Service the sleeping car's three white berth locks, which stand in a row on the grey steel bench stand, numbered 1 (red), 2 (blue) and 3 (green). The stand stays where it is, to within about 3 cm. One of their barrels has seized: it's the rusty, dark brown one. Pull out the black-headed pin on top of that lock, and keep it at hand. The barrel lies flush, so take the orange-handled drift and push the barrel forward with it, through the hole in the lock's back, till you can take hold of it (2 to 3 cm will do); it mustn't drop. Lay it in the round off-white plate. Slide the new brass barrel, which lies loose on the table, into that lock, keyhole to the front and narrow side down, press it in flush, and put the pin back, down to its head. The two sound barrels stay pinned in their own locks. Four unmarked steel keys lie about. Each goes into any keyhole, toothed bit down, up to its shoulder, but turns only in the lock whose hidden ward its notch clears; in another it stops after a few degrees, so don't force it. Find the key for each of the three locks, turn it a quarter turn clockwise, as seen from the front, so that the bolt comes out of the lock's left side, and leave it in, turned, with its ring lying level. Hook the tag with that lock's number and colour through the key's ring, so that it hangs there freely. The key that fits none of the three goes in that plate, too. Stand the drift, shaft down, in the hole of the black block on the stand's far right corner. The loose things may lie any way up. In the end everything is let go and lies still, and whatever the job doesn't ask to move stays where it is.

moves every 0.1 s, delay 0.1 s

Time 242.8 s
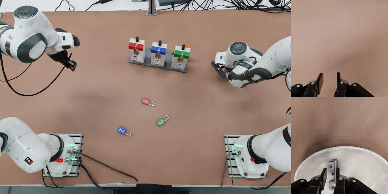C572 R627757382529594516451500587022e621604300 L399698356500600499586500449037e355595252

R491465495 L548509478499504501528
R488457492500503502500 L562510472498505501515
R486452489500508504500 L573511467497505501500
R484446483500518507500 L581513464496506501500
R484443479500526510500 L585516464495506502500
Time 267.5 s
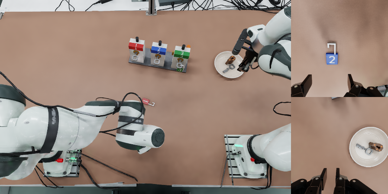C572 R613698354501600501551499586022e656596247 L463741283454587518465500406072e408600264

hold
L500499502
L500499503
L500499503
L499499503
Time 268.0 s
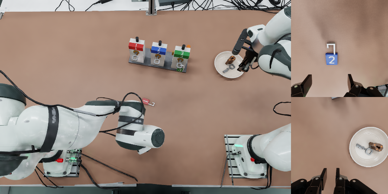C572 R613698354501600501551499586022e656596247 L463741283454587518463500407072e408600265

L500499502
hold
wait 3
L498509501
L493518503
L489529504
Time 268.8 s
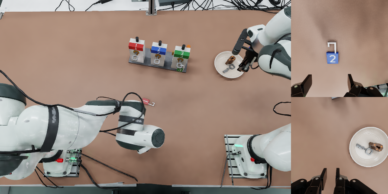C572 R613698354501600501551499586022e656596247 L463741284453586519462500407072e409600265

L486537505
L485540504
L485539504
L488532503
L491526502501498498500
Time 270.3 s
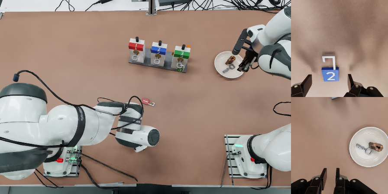C572 R613698354501600501551499586022e656596247 L458759286452586518461498408072e419606267

L495503500501498498500
L497501500
hold
L500498499
L501497499
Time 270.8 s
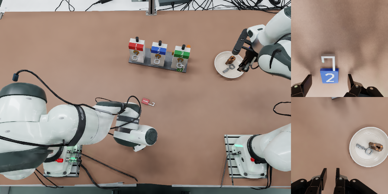C572 R613698354501600501551499586022e656596247 L457760286453587518463499407072e419606267

L500497499
L500497499
L500497499
L500497500
L500497500
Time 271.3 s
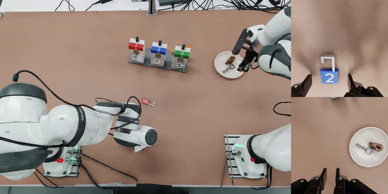C572 R613698354501600501551499586022e656596247 L457760286453587518463500407072e419605267

L499498501
L498498500
L498499500
hold
hold
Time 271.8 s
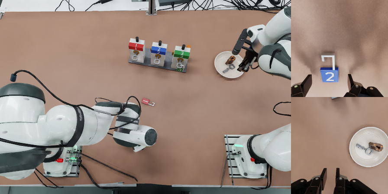C572 R613698354501600501551499586022e656596247 L457760286454587518463500407072e418605267

hold
L500500500500500500460
L500500500500500500460
L500500500500500500460
L500500500500500500460
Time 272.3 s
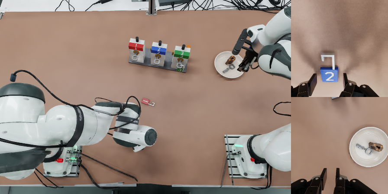C572 R613698354501600501551499586022e656596247 L457760286454587518463500407047e418605267

L500500500500500500461
L500500500500500500467
L500500500500500500467
L500500500500500500467
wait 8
L500490500
L500480500
L500467500
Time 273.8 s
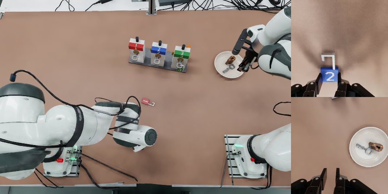C572 R613698354501600501551499586022e656596247 L457759286454587519463500407033e417604267

L500458499
L500450499503494493490
L499445498506489486490
L501447502509483479490
L502450506511479475490
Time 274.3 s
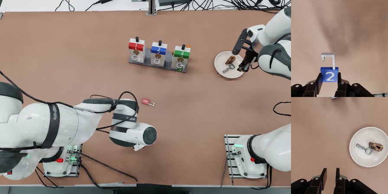C572 R613698354501600501551499586022e656596247 L458745288459589521469508405033e405598266

L510457516513477472490
L517463523514476470490
L526471532514476470490
L533476539514476470490
L542483547513476471490
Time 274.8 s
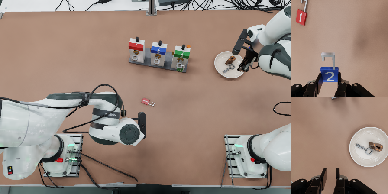C572 R613698354501600501551499586022e656596247 L464729294485594530504531405033e383592264

L548488553513475471490
L556495559513475472490
L562500564513475472490
L569509568512476474490
L575516571511476475490
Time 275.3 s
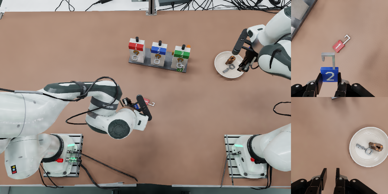C572 R613698354501600501551499586022e656596247 L480722314510588547546538420033e384593265

L578524574511477476490
L580528576510478476490
L579532577511478476490
L577533578511478475490
L571534577511479475490e578552537
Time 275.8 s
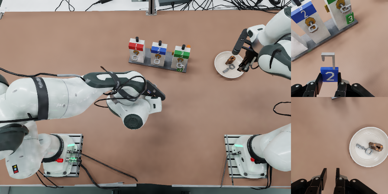C572 R613698354501600501551499586022e656596247 L502725338520573565578528444033e405599274

L566533575512479476490e572556534
L556531569512480478490
L548529564511481479490
L535527560509485482490
L523525559507488485490
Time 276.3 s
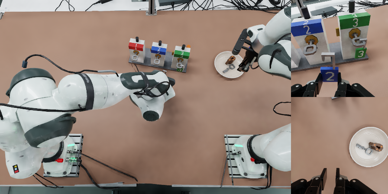C572 R613698354501600501551499586022e656596247 L519732362521556580595509469033e425613282

L508521553504492491490
L496517548502495495490
L492514538500498498490
L492513530
L497513520
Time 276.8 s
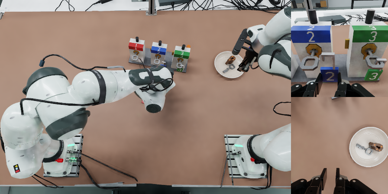C572 R613698354501600501551499586022e656596247 L519734377519549585598501478033e430621287

L501513513
L504513508
L505513507
L504513507
L504511506
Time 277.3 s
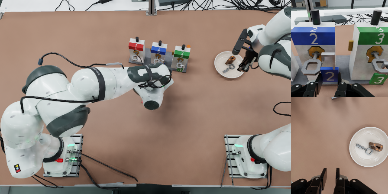C572 R613698354501600501551499586022e656596247 L518735380519549585597500478033e430621289

L503508504
L503504502
L502500499
L502497498
L500496497
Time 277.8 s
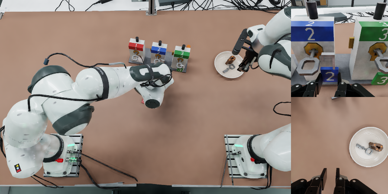C572 R613698354501600501551499586022e656596247 L519739382519550584597500478033e432624290

L499497497
L499497497
L498497497
L498497498
L497497499
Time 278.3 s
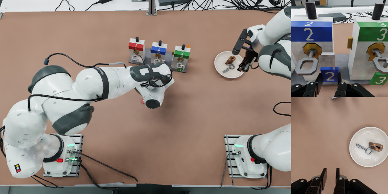C572 R613698354501600501551499586022e656596247 L520738382520550584597500477033e432624290

L497497499
L497497499
L497498499
L497499499
L496500499
L496500498
L497500499
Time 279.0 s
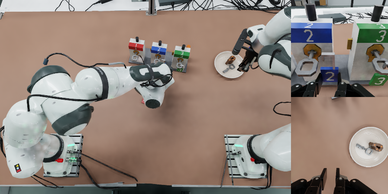C572 R613698354501600501551499586022e656596247 L520738382520550584597500477033e432623290

L498500499
hold
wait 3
L498500500
L496501499
L493501500501499501490
